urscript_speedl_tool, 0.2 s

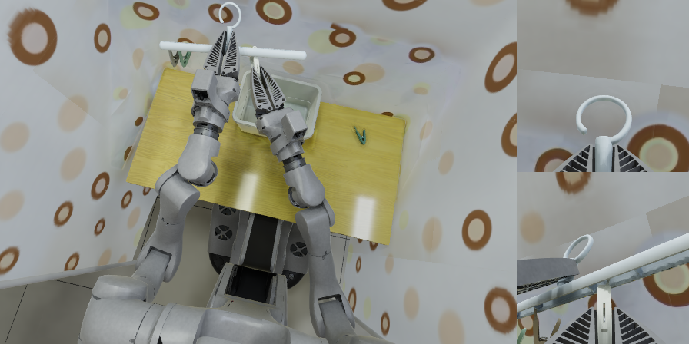R -4 673 423, -36 -15 92, 89 25 39, 13. L -74 619 484, 18 -1 98, 98 -12 -18, 14. Camera 1087, 0 97 23, 100 0 0

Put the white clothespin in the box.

speedl(in_tool([0.011, 0.001, -0.002, -0.25, -0.16, -0.24]), a=5) # right
rq_move(234) # right
speedl(in_tool([0.000, 0.000, 0.000, 0.00, 0.00, 0.00]), a=5) # left
rq_move(255) # left
